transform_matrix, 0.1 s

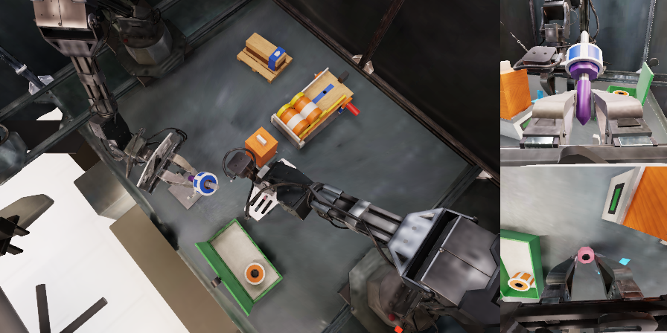R -55 -106 31, 0 3 -100, 99 17 0, 30. L -169 31 116, 33 -94 10, -94 -33 0, 14. Camera -187 -190 793, 19 22 -96, 74 -67 -1
right matrix: -0.166 0.986 -0.002 -0.055 0.986 0.166 0.029 -0.106 0.029 0.003 -1.000 0.031; gripper: 0.030
left matrix: -0.036 -0.944 0.328 -0.169 0.092 -0.330 -0.940 0.031 0.995 -0.004 0.099 0.116; gripper: 0.014

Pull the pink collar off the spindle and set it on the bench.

right matrix: -0.165 0.986 0.001 -0.052 0.986 0.165 0.005 -0.113 0.005 0.002 -1.000 0.016; gripper: 0.000
left matrix: -0.036 -0.945 0.326 -0.169 0.091 -0.328 -0.940 0.031 0.995 -0.004 0.098 0.116; gripper: 0.000
